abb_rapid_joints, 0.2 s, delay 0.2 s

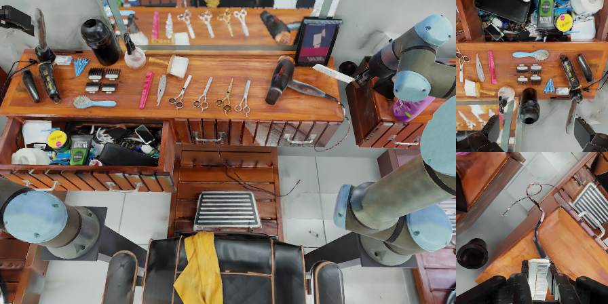R joints 73 -93 128 -139 -76 -59, 493 -413 145, 28 17 -95, -69 72 -7, 25. L joints 72 -126 112 -104 -82 -15, 382 521 423, 48 -1 -88, 1 100 0, 88. Camera -162 24 925, 44 -1 -90, 2 -100 2
T_ROB_R: MoveAbsJ [73.2,-92.8,127.8,-138.6,-76.1,-58.7], vmax, fine, tool0;
T_ROB_R: g_MoveTo 24.6;
T_ROB_L: MoveAbsJ [71.6,-125.7,112.1,-104.4,-82.3,-15.1], vmax, fine, tool0;
T_ROB_L: g_MoveTo 87.6;

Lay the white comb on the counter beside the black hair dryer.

T_ROB_R: MoveAbsJ [70.9,-87.7,127.0,-131.0,-66.8,-84.3], vmax, fine, tool0;
T_ROB_R: g_MoveTo 0.0;
